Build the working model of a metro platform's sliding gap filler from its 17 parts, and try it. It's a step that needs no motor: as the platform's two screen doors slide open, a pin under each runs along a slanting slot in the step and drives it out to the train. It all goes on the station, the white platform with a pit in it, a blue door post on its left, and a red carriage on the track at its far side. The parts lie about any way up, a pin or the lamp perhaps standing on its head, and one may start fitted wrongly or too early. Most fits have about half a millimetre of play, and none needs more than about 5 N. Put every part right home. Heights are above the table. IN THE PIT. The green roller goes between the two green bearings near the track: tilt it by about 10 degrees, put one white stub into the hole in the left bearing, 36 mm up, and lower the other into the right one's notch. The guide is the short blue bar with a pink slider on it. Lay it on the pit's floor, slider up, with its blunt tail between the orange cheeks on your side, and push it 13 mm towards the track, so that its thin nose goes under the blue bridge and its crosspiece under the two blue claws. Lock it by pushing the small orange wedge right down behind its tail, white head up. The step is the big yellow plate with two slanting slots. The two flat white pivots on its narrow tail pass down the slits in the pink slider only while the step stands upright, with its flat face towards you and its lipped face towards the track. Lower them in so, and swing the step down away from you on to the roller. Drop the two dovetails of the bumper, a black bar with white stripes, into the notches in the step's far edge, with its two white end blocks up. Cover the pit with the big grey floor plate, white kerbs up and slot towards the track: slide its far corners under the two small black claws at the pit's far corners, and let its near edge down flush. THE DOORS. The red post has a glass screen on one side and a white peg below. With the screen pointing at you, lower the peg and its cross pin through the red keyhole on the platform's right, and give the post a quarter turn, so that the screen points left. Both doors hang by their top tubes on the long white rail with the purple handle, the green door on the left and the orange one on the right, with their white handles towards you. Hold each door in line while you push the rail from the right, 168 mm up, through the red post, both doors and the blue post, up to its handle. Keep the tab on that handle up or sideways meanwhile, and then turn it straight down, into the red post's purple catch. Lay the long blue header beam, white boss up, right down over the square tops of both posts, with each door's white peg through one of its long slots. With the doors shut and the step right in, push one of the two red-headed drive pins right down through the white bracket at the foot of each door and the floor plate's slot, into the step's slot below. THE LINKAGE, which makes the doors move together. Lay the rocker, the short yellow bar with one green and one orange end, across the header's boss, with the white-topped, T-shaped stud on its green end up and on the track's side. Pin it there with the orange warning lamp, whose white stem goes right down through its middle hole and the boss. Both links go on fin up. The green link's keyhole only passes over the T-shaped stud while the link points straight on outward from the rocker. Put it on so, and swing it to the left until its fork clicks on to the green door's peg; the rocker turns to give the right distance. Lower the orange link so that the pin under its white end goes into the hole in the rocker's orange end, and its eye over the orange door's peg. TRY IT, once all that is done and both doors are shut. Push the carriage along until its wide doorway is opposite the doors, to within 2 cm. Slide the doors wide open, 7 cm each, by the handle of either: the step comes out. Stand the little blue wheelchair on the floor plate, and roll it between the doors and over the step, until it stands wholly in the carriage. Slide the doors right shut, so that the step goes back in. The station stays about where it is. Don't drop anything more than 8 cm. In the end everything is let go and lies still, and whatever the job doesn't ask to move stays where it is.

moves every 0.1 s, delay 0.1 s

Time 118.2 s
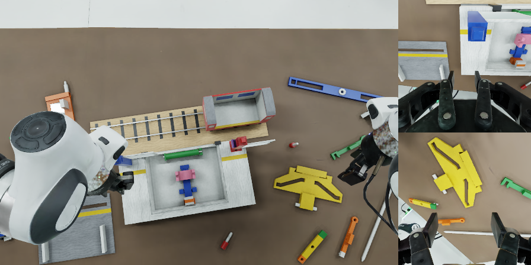C581 R599677257497595469557527578070e635588165 L449675242502596473599502516038e414582149

R488523488489447531500 L417466504517502500500
R487525489488448534500 L417466505516502501500
R487526490489449536500 L423469505515503501500
R487525491489450538500 L429472506514503503500
